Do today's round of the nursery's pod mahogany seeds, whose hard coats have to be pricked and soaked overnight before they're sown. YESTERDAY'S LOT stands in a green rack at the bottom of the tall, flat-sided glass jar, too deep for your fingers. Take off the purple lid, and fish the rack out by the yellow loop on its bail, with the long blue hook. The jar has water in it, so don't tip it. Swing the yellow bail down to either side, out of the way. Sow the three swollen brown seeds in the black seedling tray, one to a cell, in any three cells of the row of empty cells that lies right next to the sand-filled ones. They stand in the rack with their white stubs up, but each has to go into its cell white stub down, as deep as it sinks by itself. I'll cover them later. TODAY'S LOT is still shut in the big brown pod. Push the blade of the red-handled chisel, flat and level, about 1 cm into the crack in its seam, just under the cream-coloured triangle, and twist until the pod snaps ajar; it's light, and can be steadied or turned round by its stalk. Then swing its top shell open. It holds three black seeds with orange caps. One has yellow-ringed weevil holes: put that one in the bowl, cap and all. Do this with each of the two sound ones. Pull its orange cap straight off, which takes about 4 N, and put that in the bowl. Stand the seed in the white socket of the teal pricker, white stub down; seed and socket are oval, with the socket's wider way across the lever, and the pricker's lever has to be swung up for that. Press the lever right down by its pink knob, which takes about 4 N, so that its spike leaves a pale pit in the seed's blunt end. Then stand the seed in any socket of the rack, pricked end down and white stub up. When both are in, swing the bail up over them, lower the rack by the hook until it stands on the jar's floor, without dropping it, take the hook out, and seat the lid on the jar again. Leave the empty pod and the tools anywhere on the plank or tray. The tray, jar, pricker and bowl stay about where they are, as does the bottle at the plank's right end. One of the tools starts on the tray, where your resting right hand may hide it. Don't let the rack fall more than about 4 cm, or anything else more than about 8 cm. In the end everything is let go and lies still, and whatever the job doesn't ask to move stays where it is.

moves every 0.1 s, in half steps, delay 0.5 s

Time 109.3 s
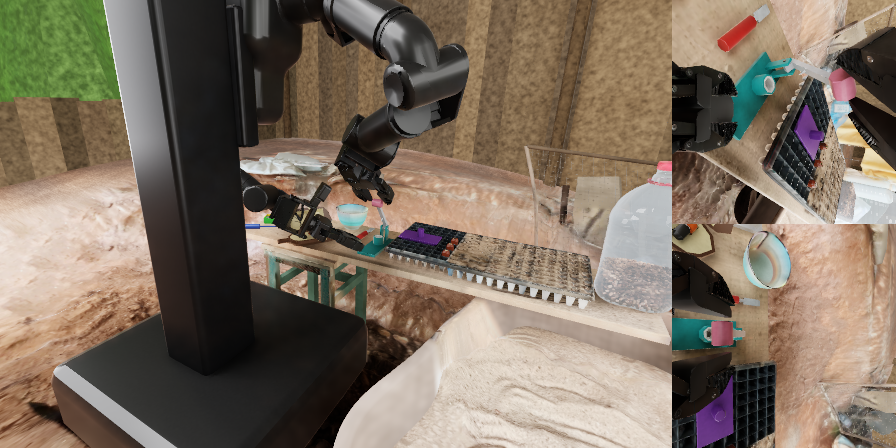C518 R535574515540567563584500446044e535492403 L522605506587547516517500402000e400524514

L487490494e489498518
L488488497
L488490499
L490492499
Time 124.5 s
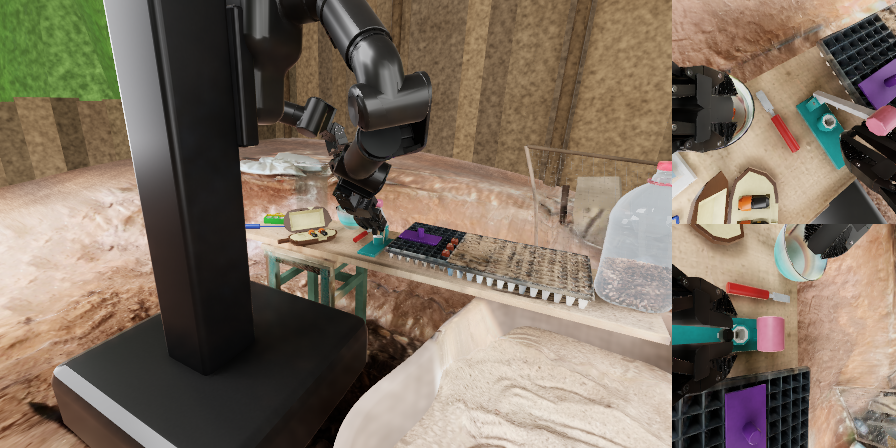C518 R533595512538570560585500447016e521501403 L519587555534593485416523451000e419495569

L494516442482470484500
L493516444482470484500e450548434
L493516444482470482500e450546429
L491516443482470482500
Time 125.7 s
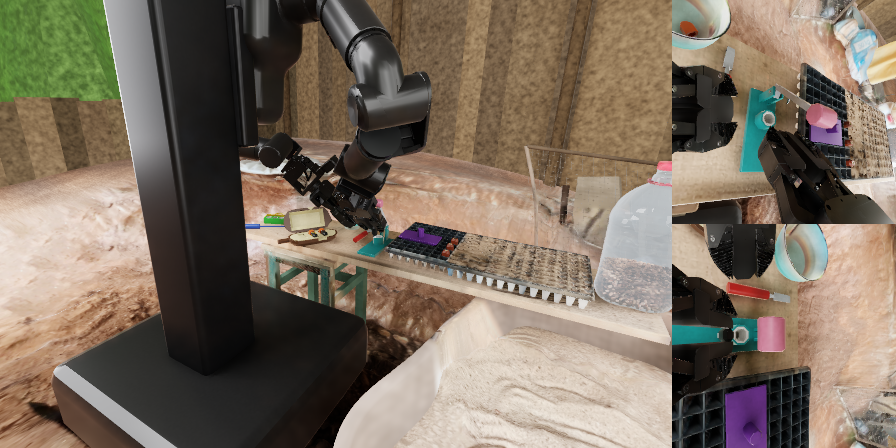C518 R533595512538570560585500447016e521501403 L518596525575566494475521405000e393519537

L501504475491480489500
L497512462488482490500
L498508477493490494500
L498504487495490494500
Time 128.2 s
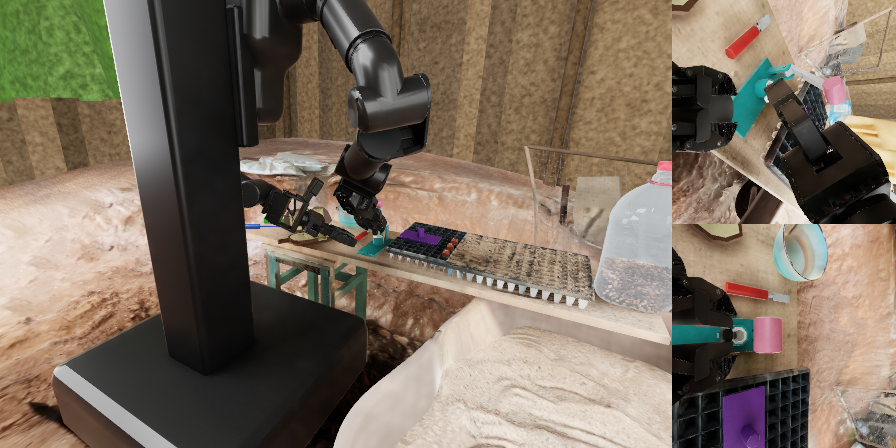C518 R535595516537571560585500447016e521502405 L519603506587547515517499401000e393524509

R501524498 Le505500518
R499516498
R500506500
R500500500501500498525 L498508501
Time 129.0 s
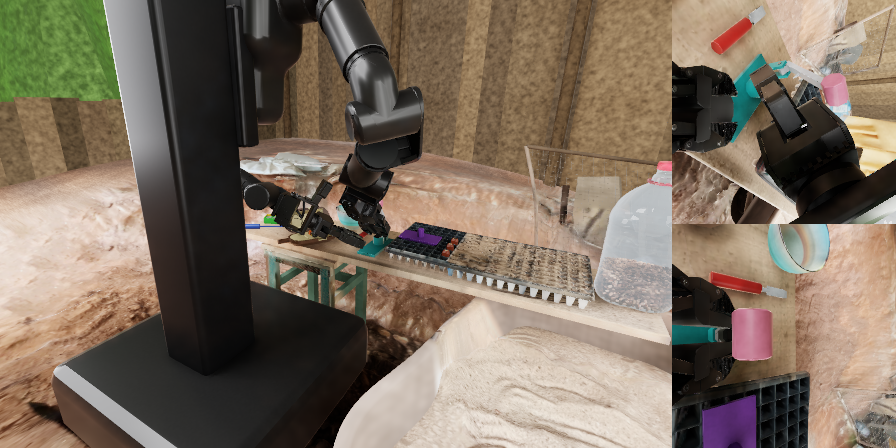C518 R537602519538570560585500447016e520507410 L523604507587547515517499402000e399524511

R483430479504500499505 L498512501
R483446479e498468464 L493514502501500502500e508500517
R491452487e497474474 L489518503503500505500e507500519
R498452493501500498500 L484524504502500507500
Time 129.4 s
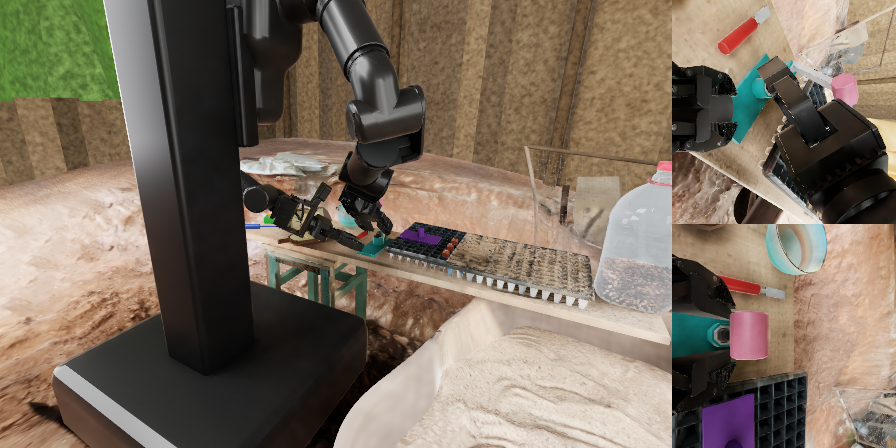C518 R537596519538570560585499447039e521504408 L523607507587547515517499402000e400524511

R503454503 L484522506500500506500
R505460510 L484522506500500506500
R506476508 L484522506500500506500
R501490502 L484522506502500507500
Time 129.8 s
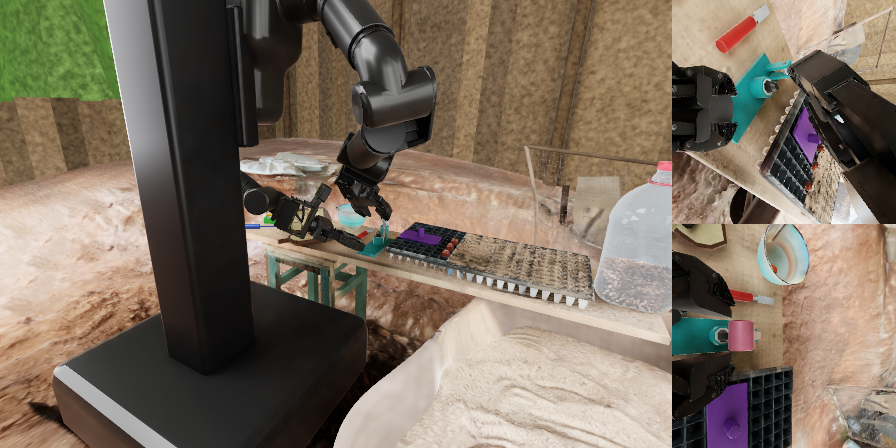C518 R535584516539569561585500447043e523499402 L523607507588545515518500402000e402524511

R500500500 L484522504502500507500
L484522504500500506500
R501500498500500500460 L484522506500500506500
R501500498500500500460 L484522506500500506500
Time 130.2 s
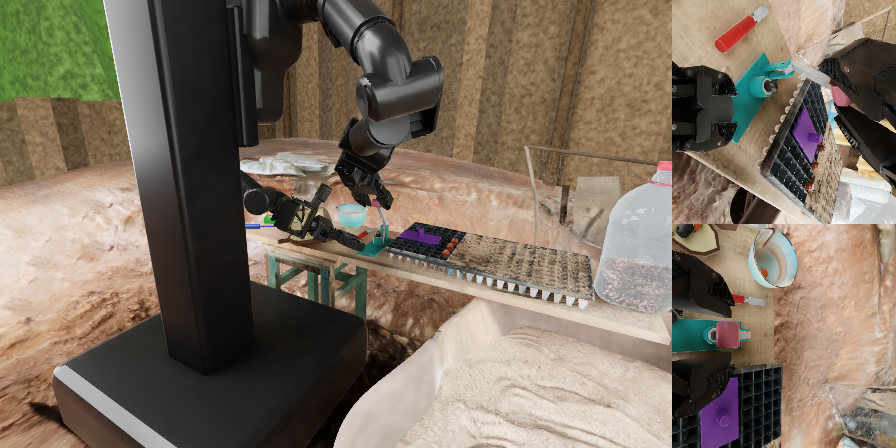C518 R536577517539568562585500447043e524496401 L523607507588545515517499402000e402524512

R501500498500500500466 L484522504500500506500
R500500500500500500471 L484522504502500507500
R490512485500500500471 L484522506502500507500e503500518
R482524470498498501471 L484522506500500506500e503500518
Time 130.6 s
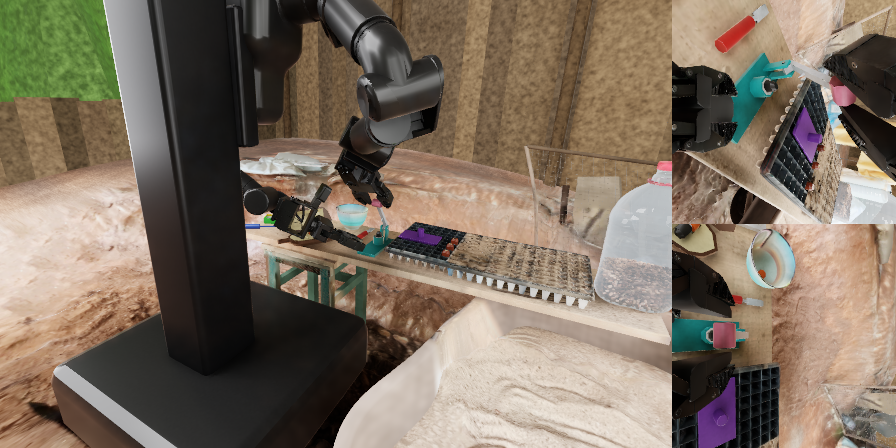C518 R536577517539568562585500447039e525496401 L523607507588545515517500402000e402524512

R476538460 L484522504500500506500
R473552450493500504490 L484522506502500507500
R467566442488500507490 L486522506502500507500
R468570445483500508490 L484522506500500506500
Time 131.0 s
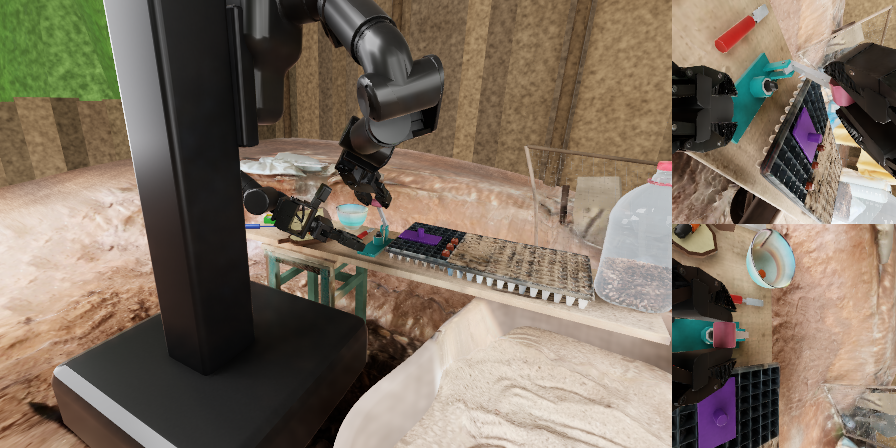C518 R536577517539568562585500447030e524496400 L523607507588545516518500402000e402524512

R473570450483500508490 L484522506500500506500
R475572455485500508490 L484522506500500506500
R484552470488500505490 L484522506502500507500
R490544478491500504490 L484522506502498507500
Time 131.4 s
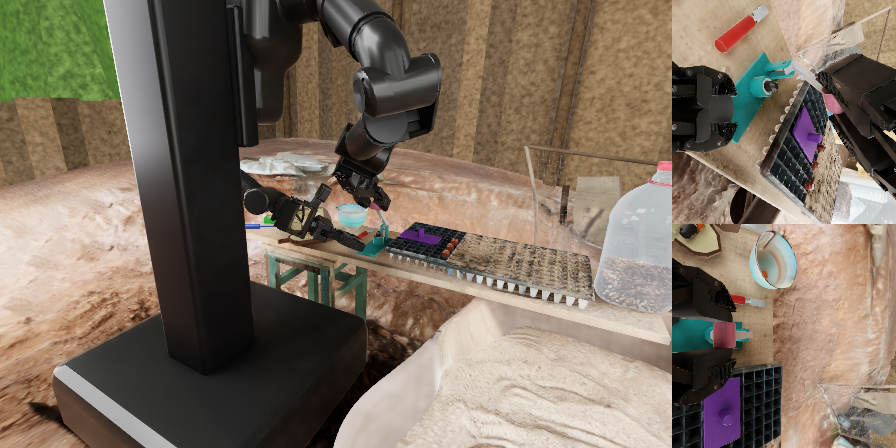C518 R534579514540566564585500447030e523495399 L523607507588545515517499402000e403524514

R490542478491500504490 L484522506500498506500
R492542479490500505490 L484522504500500506500e503500518
R493536481491500504490 L484522504500500506500e503500518
R493532481493500502490e485508502 L484522504502502507500
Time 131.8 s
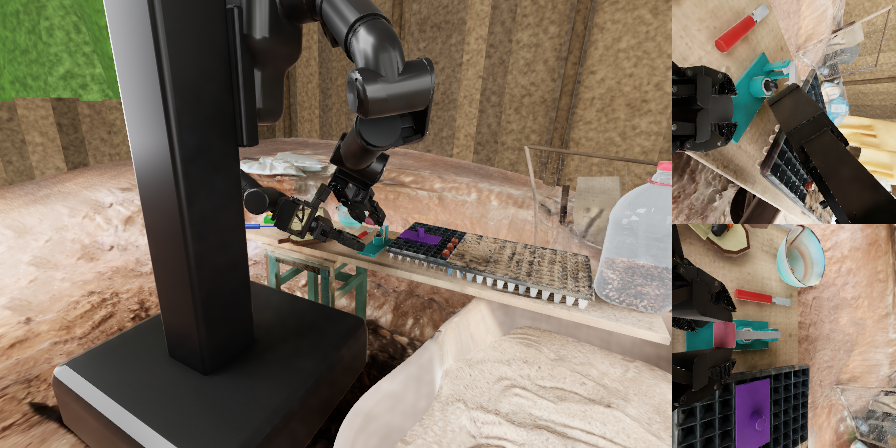C518 R530590507537572559585500447030e520496399 L523607507588545515517499402000e403524514

R494524484 L484522506502500507500
R495522482493500502490 L484522506502500507500
R495524480493500502490 L484522506502500507500
R493524479493500502490 L484522506500500506500
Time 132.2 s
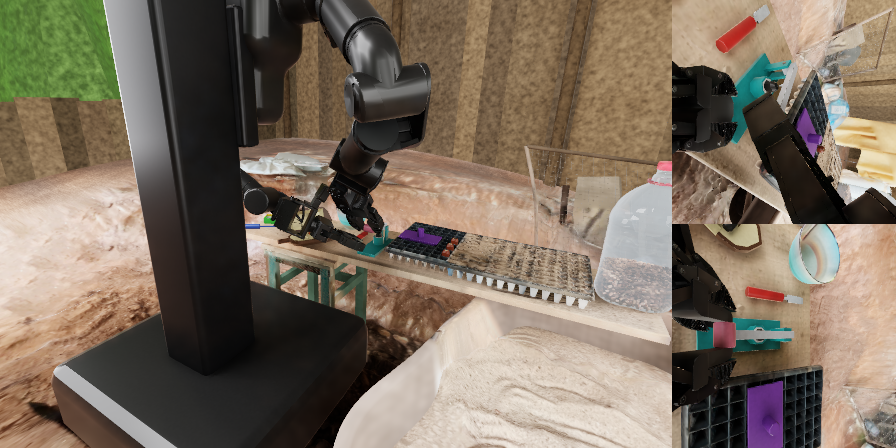C518 R529595506535575556585500447030e519498400 L523607507588545515518499402000e403524515

R494526477493500502490 L484522506500500506500
R493530475491500502490 L484522506502500507500
R493528475491500502490 L484522506502500507500
R495526476491500502490 L484522506502500507500
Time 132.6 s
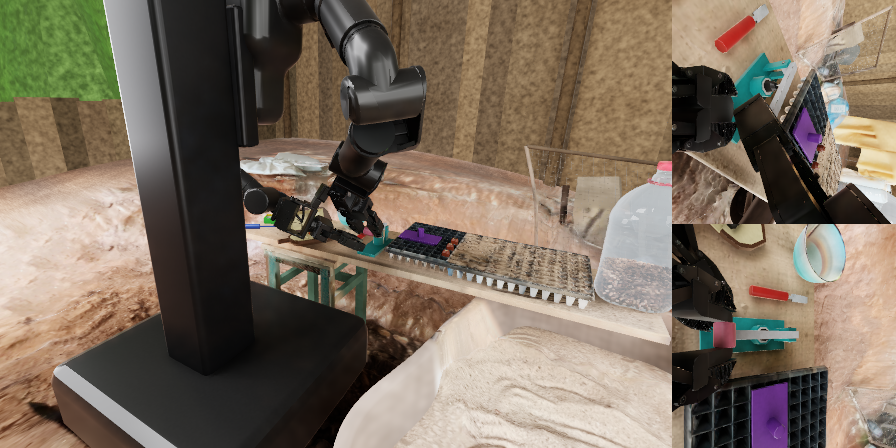C518 R528597505535575556585500447030e518498400 L523607507588545515518499402000e403524516

R495524476491500502490 L484522506500500506500
R495522476491500502490 L484522506500500506500
R494522477493500502490 L484522506502500507500
R494522477493500502490 L484522506502500507500
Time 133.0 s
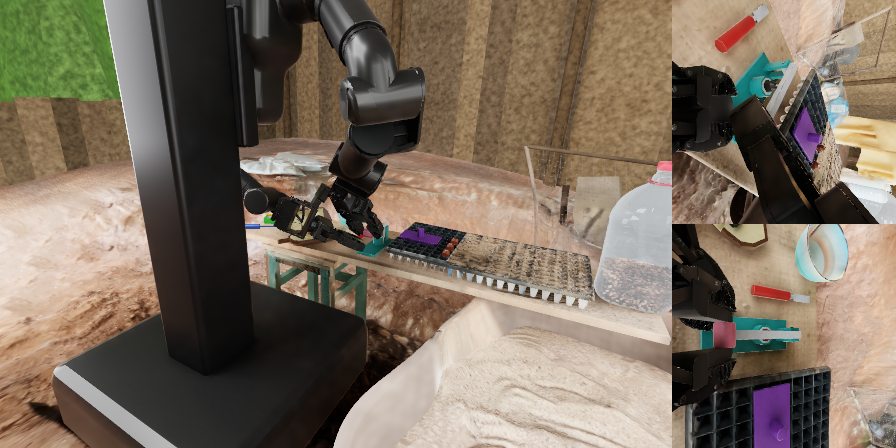C518 R528598505535575556585500447030e517499400 L523607507588545515518499402000e403524516

R495522476493500502490 L484522506502500507500
R495522476491500502490 L484522506500500506500
R494522477491500502490 L484522506500500506500
R493524473491500502490 L484522506502500507500
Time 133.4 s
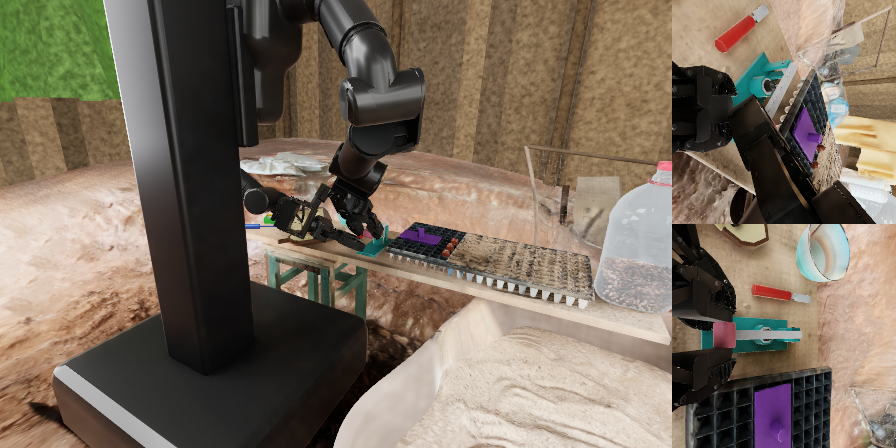C518 R528598505535576556585500447030e517499400 L523607507588545515517499402000e403524516

R493528467491500502490 L484522506502500507500
R493530465489500501490 L484522506502500507500
R493528465489500501490 L484522506502500507500
R493528467489500501490 L484522506500500506500
R493528467489500501490 L484522506500500506500
R493528467489500501490 L484522506502498507500
R493528467489500501490 L484522506502498507500
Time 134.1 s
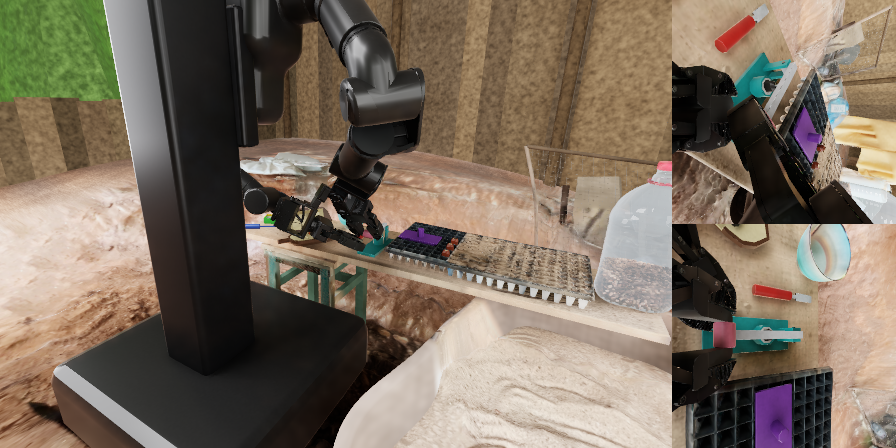C518 R528598505535576555585500447030e517499400 L523607507588545515517499402000e403524516

R493528467489500501490 L484522504500500506500
R493528467489500501490 L484522504500500506500
R493528467489500501490 L484522506500500506500
R492530462489500501490 L484522506502500507500
R493534458487500502490 L484522506502500507500
R493534458487500502490 L484522506500500506500
R493532458487500501490 L484522506500500506500
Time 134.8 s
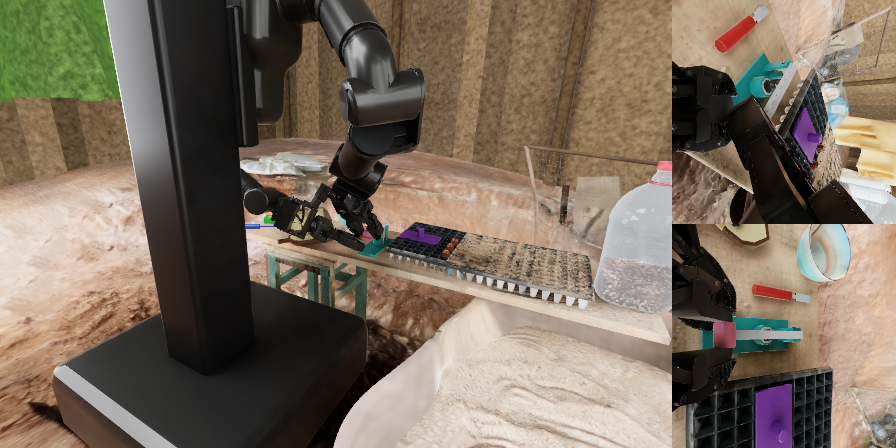C518 R528599505535576555585500447030e517499400 L523607507588545515518499402000e403524516

R493532458487500501490 L484522506502500507500
R493532458487500501490 L484522506502500507500
R493532458487500501490 L484522506502500507500
R493532458487500501490 L484522506500500508500
R493532458487500501490 L484522506500500508500
R493532458487500501490 L484522506502500507500
R493532458487500502490 L484522506502500507500
R492536454487500502490 L484522506502500507500
R492540450485500502490 L484522506500500506500
R492540450485500502490 L484522506500500506500
R492538450485500502490 L484522506502500507500
R492538450485500502490 L484522506502500507500
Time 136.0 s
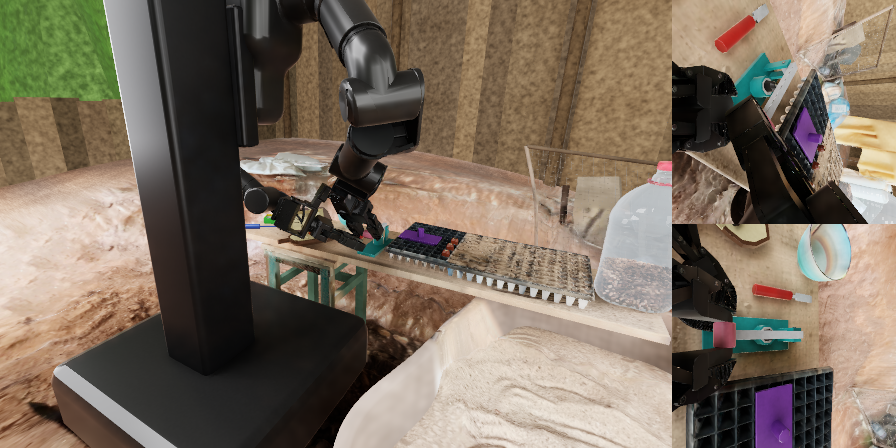C518 R528599505535576555585500447030e517499400 L523607507588546515517499402000e403524516

R492538450485500502490 L484522506502500507500
R492538450485500502490 L484522506502500507500
R492538450485500502490 L484522506500500506500
R492538450485500502490 L484522506500500506500
R492538450485500502490 L484522506502498507500
R492538450485500502490 L484522506502498507500
R491542445485500502490 L484522506500500506500
R492546441483498501490 L484522506500500506500
R492544441483498501490 L484522506502500507500
R491542443483500501490 L484522506502500507500
R491542443483500501490 L484522506500500506500
R491542443483500501490 L484522506500500506500
R491542443483500501490 L484522506502500507500
R491542443483500501490 L484522506502500507500
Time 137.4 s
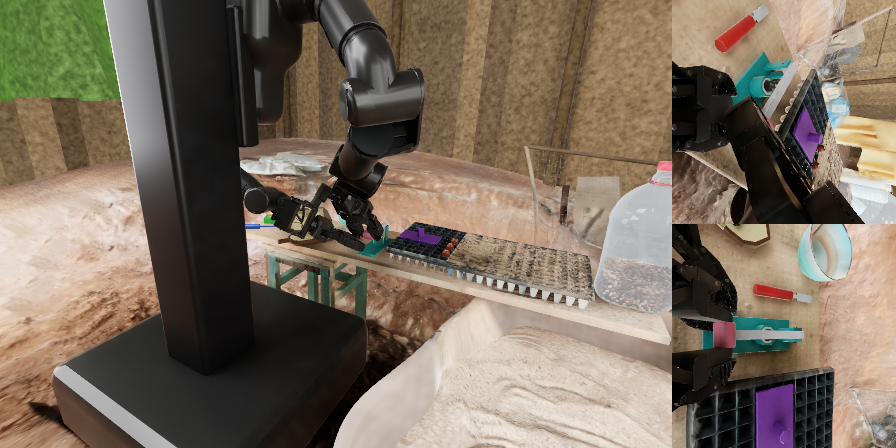C518 R528599505534576556585500447030e517499400 L523607507588546515518499402000e403524516

R491542443483500501490 L484522506502500507500
R491542443483500501490 L484522506502500507500
R492544441483500501490 L484522506502500507500
R491546437481500501490 L484522506500500506500
R491546437481500501490 L484522506500500506500
R491546439483500501490 L484522506502500507500
R491546439483500501490 L484522506502498507500
R491546439481500501490 L484522506502500507500
R491546437481500501490 L484522506500500506500
R491546437481500501490 L484522506500500506500
R491546439481500501490 L484522506502500507500
R491546439481500501490 L484522506502500507500
R494530457487500502490 L478528504500500508500
R495514474493498502490 L471536500499500510500
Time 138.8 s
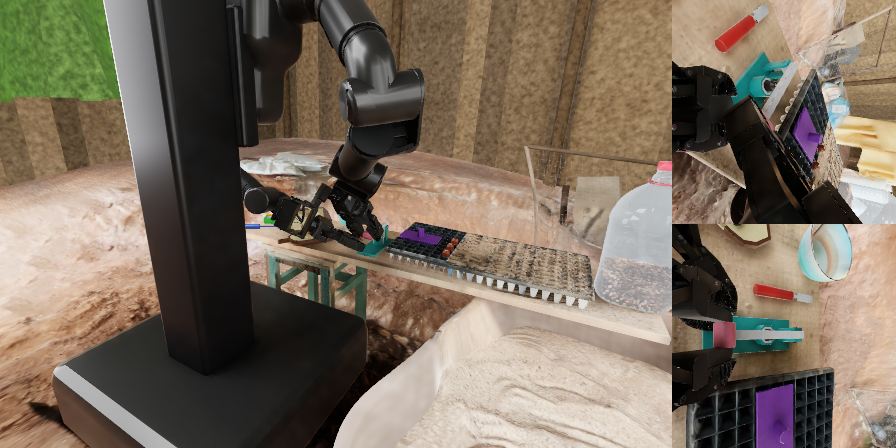C518 R528599505534576556585500447030e517499400 L524607507588546515518499402000e403524516

R498498487496498501490 L471534500502500509500
R500484500501500498490 L473534500502500509500
R504466509507500498490 L474534505501500511500
R508450517510500495490 L475534507501500511500
R510442522510500495490 L475534507501500511500
R512440524512500495490 L474534509501500511500
R516442530512500493490 L474534509502500509500
R519440535512502493490e497494495 L474534509502500509500
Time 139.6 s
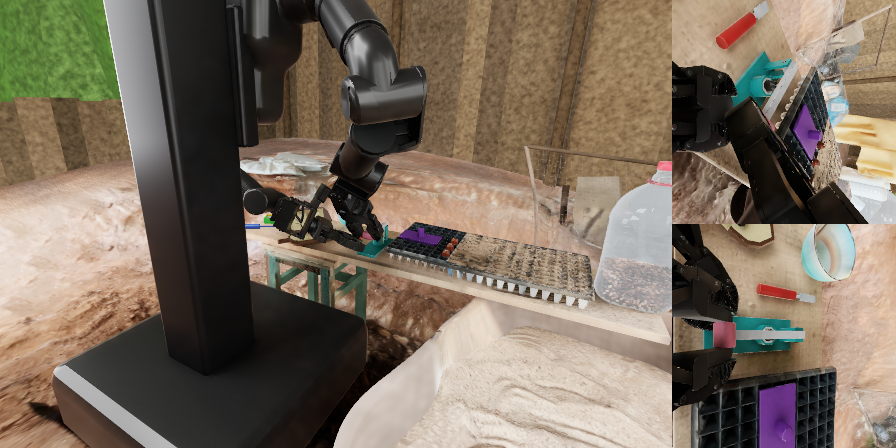C518 R528598504534576555585500448030e518498400 L523607506588545515517499401000e403524515

R523438542512502493490e501498498 L474534509503500511500
R527440545512502495490 L474534509503500511500
R529444550509500496490 L474534509503500511500
R533440558507500496490 L474534509501498511500
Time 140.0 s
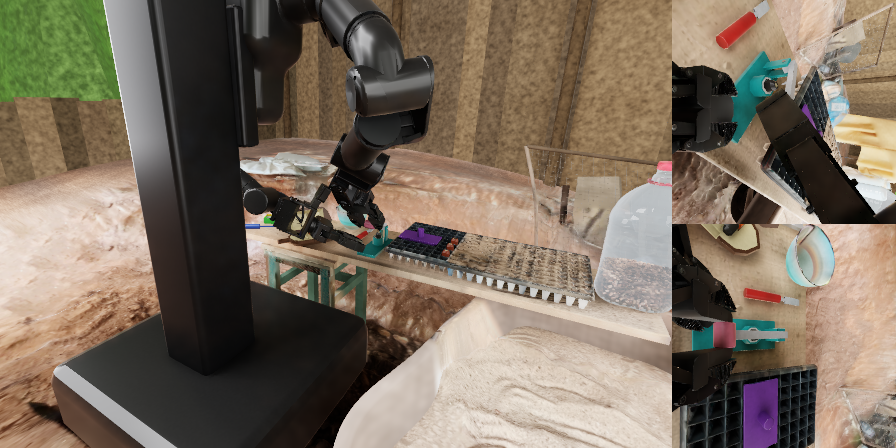C518 R529590505536573559586500448030e520495398 L523607506588545514517499401000e403524515

R538440563510502495490 L474534509501498511500
R545440569512502495490 L473534509502500509500e502498515
R535456552509502496490 L474534505502500509500e500498515
R500500500500500500490 L500500500500500500500
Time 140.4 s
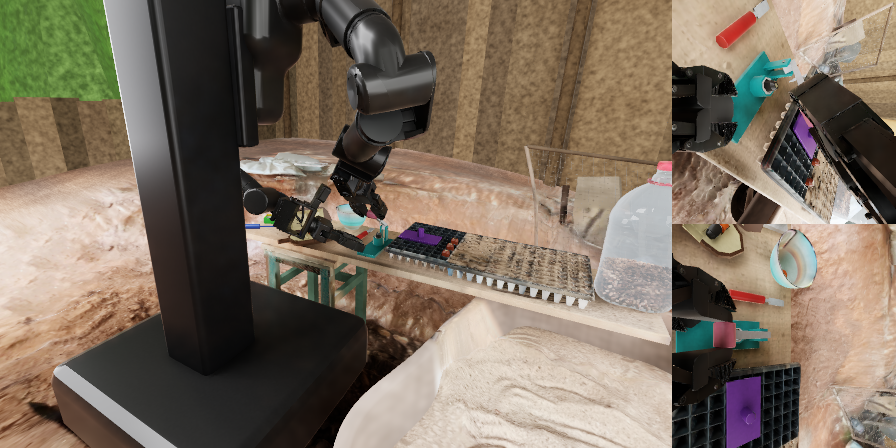C518 R532583509537571560585500448030e521494397 L523607506588545514517499401000e403524516

R500500500
R499502496 L496504499
R501502498 L496504499
R499502498 L496504501
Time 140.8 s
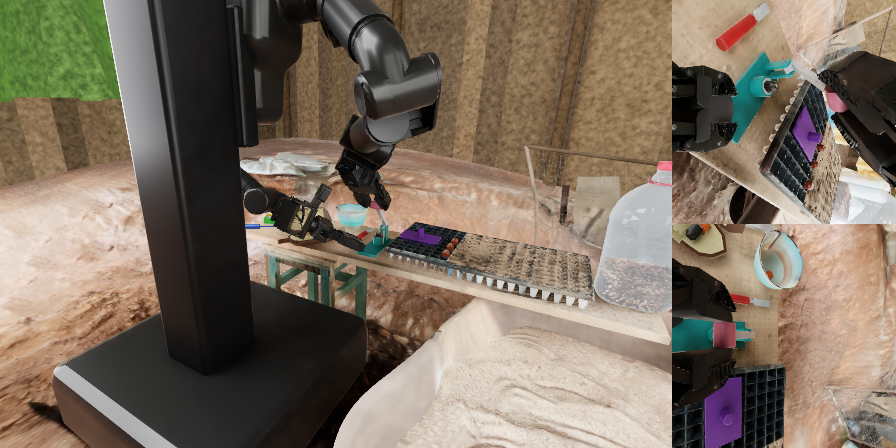C518 R535578515537571560585500448030e523496400 L523607507588545515517499402000e404524516

R499504498 L496506501
R499504498498500501515 L496506499
R499502498499500502515 L498504499
R489508482500500500514 L494490500
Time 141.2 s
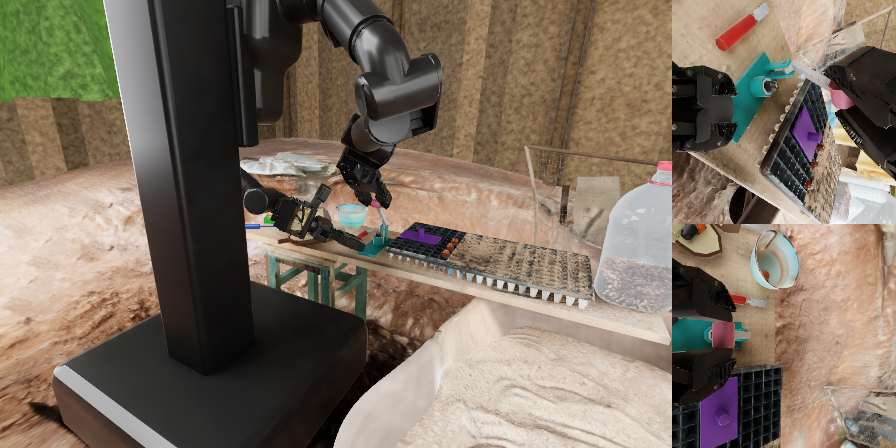C518 R535577516537570561585500448030e524496400 L523607507588545515518498402000e404524517

R480510467500500500507 L492474500
R479536473499500502489 L478464498
R491548489499500502488 L471460494
R497546497499502502490 L467470492
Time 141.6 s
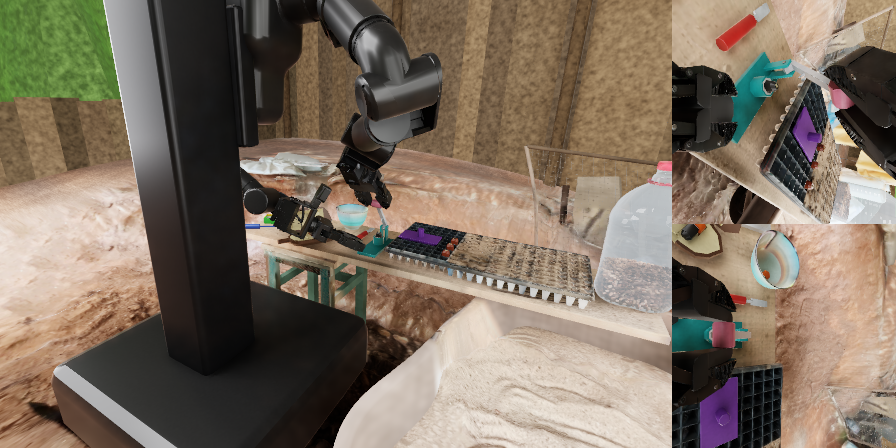C518 R535578516537571560586500448037e523496400 L523607507588545515518498402000e403524518

R501524502 L481480493
R501520504 L497490497
R503520505 L502494499
R501520504 L502494501
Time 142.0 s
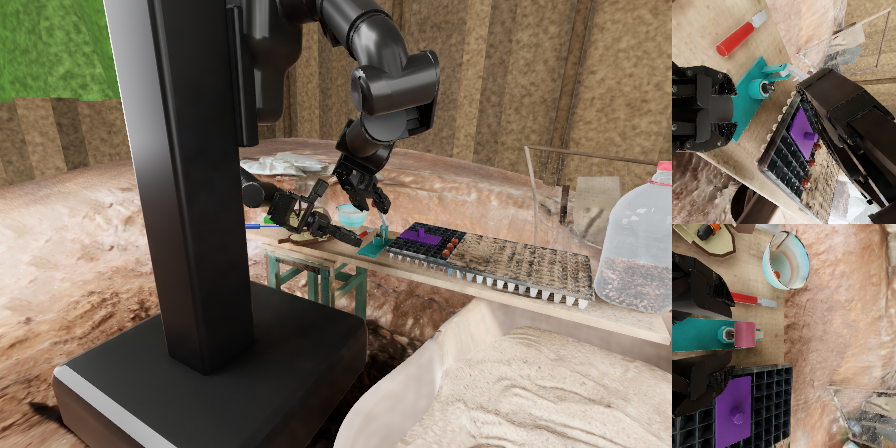C518 R532582511537571560586500448038e522495398 L520602507587546515518499402000e398524520

R499516504 L502494501
R500514506 L502496501
R501514504 L502498501
R501512504
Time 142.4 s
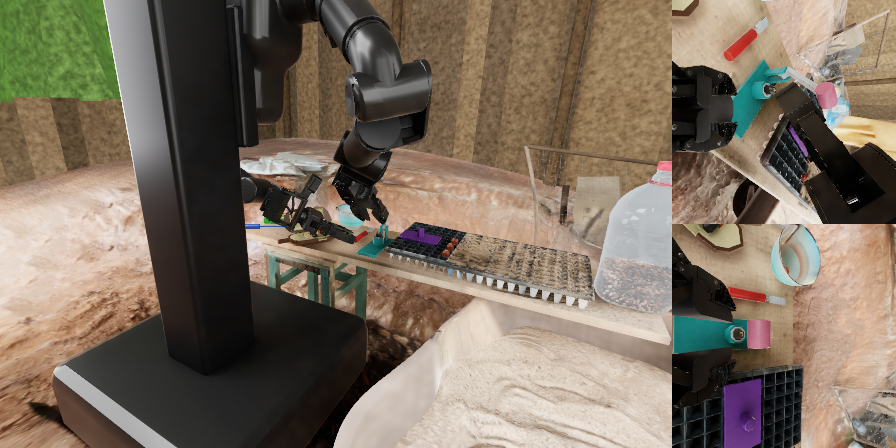C518 R532589511537571560585500448032e519497400 L516600506587546515518498402000e393523522

R501512504
R500506506
R500502506
R500498506
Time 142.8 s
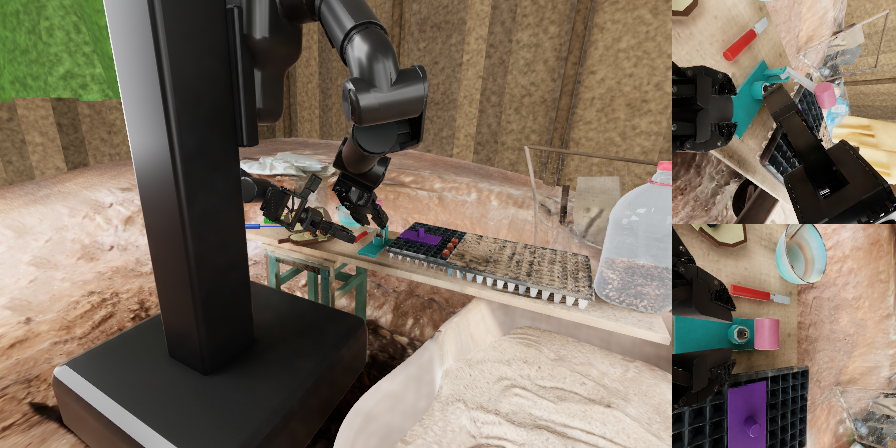C518 R532592511537571560585500448032e518499401 L516600506587546515518498402000e393523522

R500498506
R500496506
R501496504
R499498504
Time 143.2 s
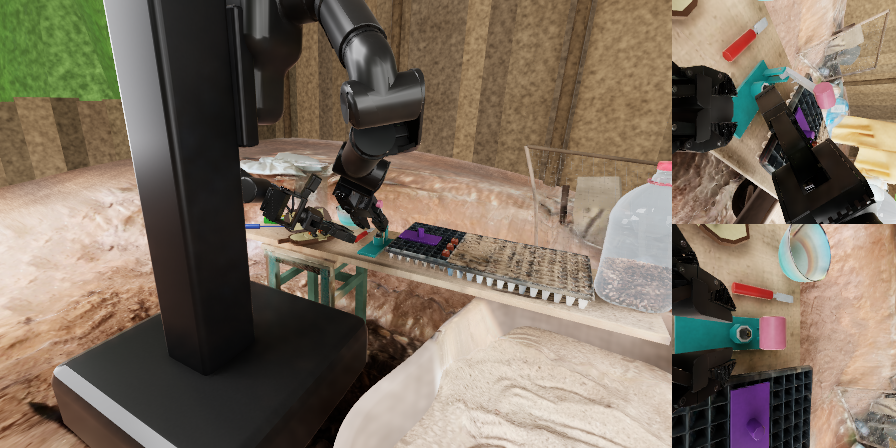C518 R532594510537571560585499448032e518500401 L516600506587546515518498402000e393523522

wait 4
R510514517 L490482514513506491530
R520528533 L480466527526510482530
R520530531 L468466539533512480525
R515526521 L469466537533512480511
R511526518 L469466537533512480500
R513526518 L471466537531512480500
R507516510 L470468539530512482500
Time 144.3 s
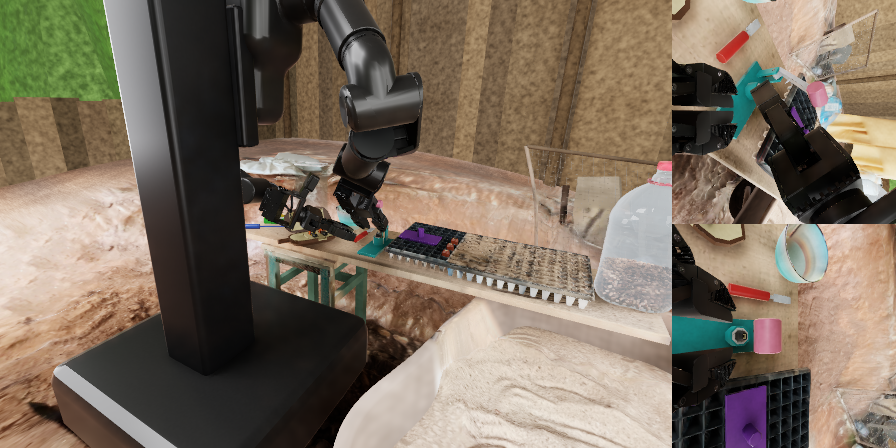C518 R534596515537570561585500448032e517502404 L515595508591538516514506401019e391522524

R502508501 L468468539532512482500
R499504496498500499469 L468468539533512480500
R499502498498500499469 L470468539533512480500
R501502498500500500478 L469468541532512482500e495490524
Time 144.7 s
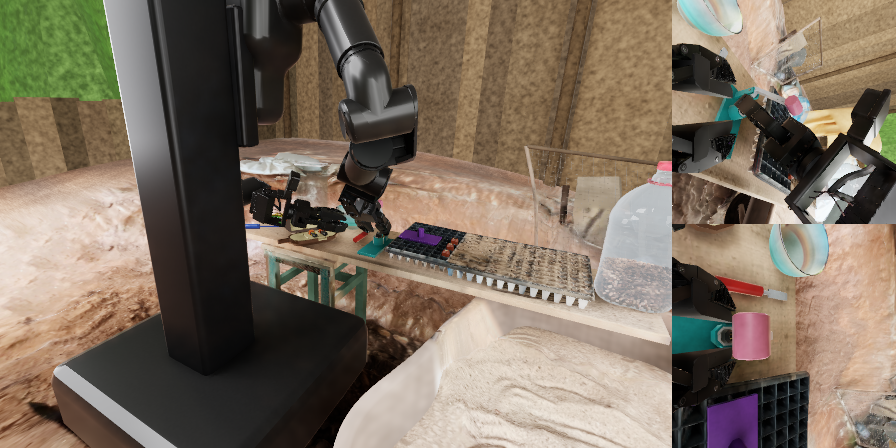C518 R537601519537570561585500448032e517506408 L509587515597520514509527404029e387520530

R501502498500500500485 L469468541531512480500e497490524
R501482498500500500485 L468468545531510480500
R501464498500500500485 L473468544533510480500
R495462490 L471466542533512480500
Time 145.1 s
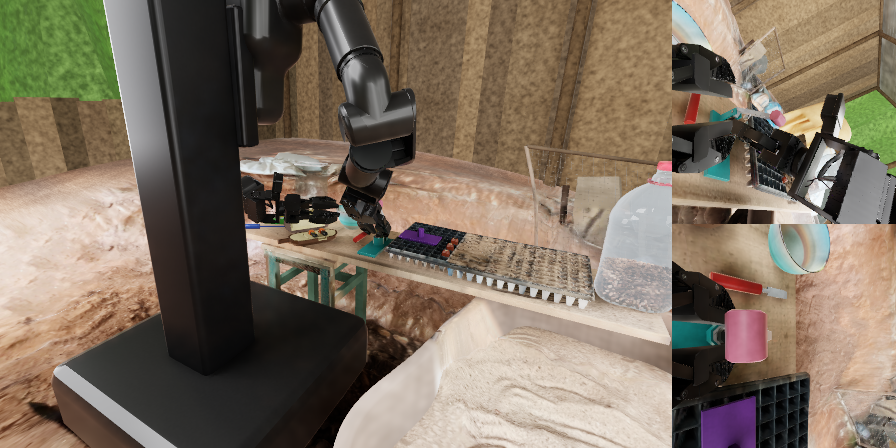C518 R537602519537571560585500447016e517507410 L503580522600503508506547412029e386518536

R488472478 L471466542533512480500
R468484460498498506490 L471468542532512482500
R454486449497498512490 L472468540530512482500
R467492463497498510490 L482480526520506489500
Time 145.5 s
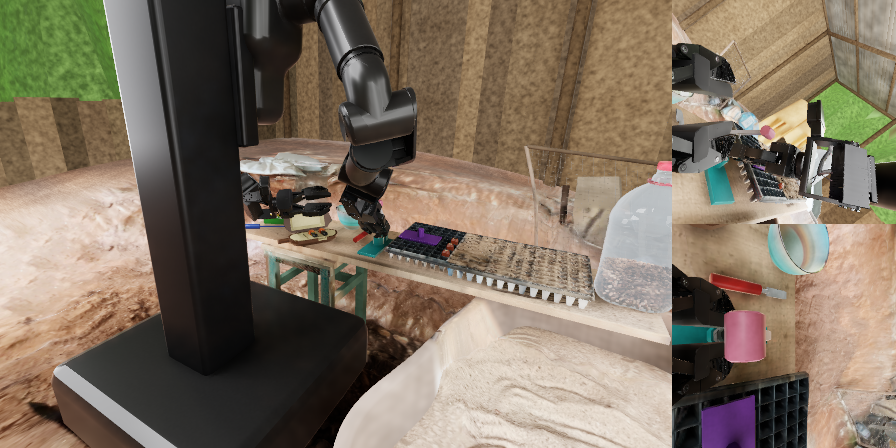C518 R537598520537571560585500448016e517506408 L497572529599486499508565424029e386516541

R471484492496496520490e506486487 L482480526520506489500
R469474514495494532490e519490499 L475470530528510483500
R471464523494494534490 L483480529520506489500
R472466525494494534490 L496496513507502498500
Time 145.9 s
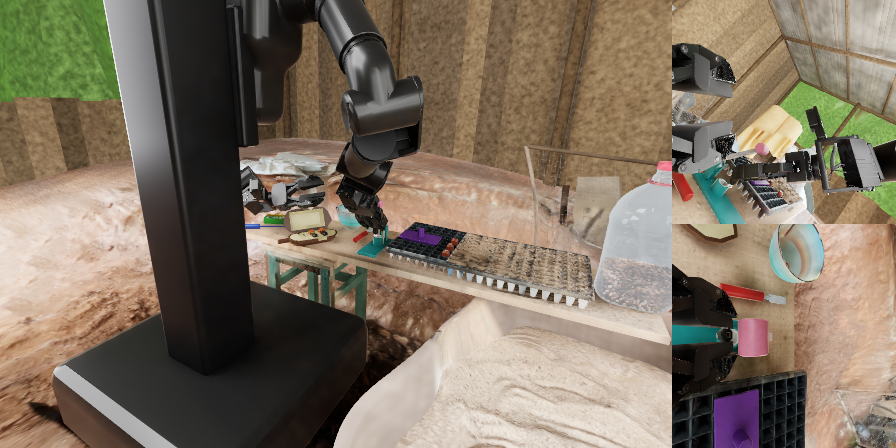C518 R531594513534572560586503448016e519502404 L491565536595474486513578439029e388513548

R473464530494492534490
R475466528494492534490
R479466529497492532490
R480470527494492534490
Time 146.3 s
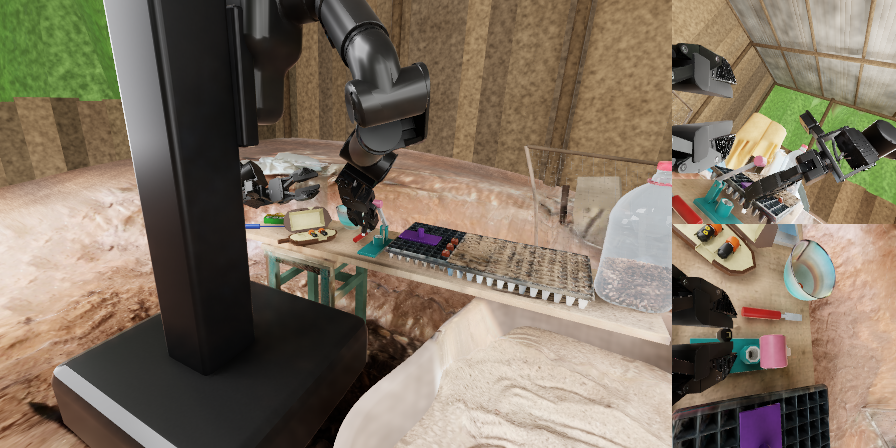C518 R524592512519579558585516450016e520499401 L487561540592469478517585449029e388511552

R482472528492494533490
R485470531495494532490
R485472531494494534490 Le496504491
R485474531492494535490 Le496506491
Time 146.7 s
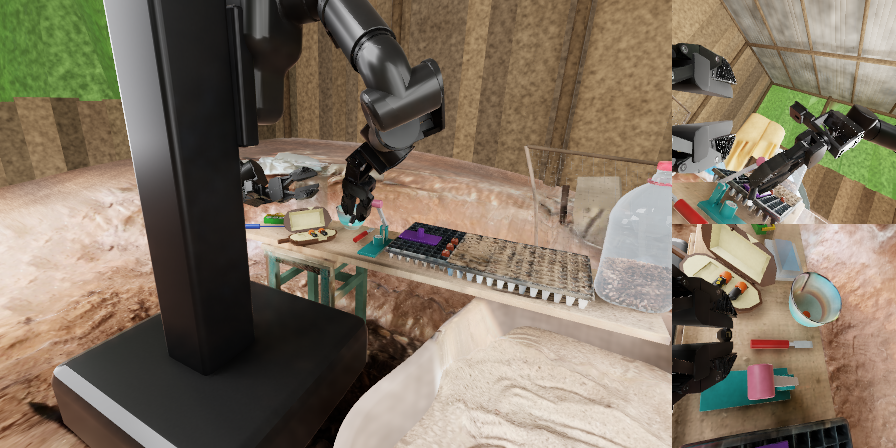C518 R515584518490584554579540454016e528500407 L487561541592469477517585451029e389510553

R485474531492494535490
R485474531492492533490
R486474533492492533490
R486472535494494536490
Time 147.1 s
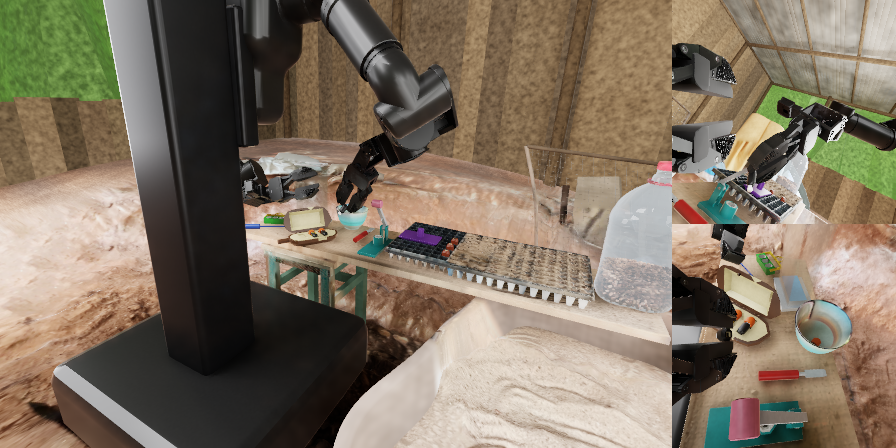C518 R508578523465580549568558455016e535504416 L487560541592468476516585451029e389510553

R484474535494494536490
R482474532492494535490
R484474533492494533490
R490480528494494527490
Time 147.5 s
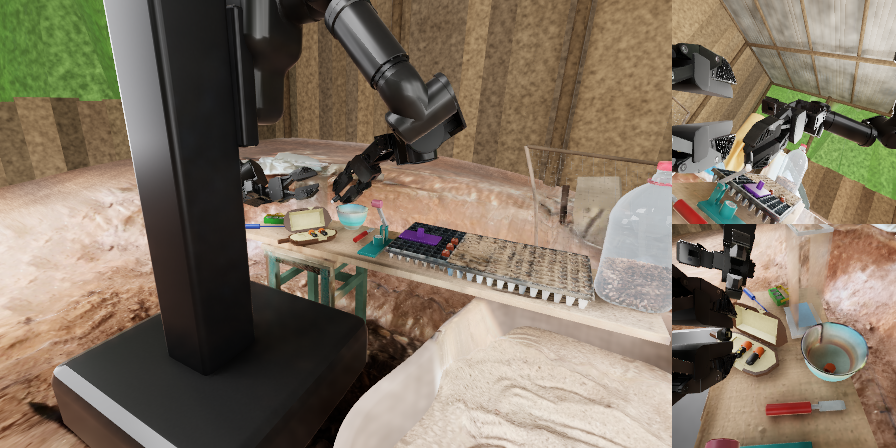C518 R503571529442570542553572455016e541506429 L487561541592468476517585451029e388511552

R491484523493496523490
R496492513497498512490
R497496510497498510490e516486523
R493492508497498512490e519484526
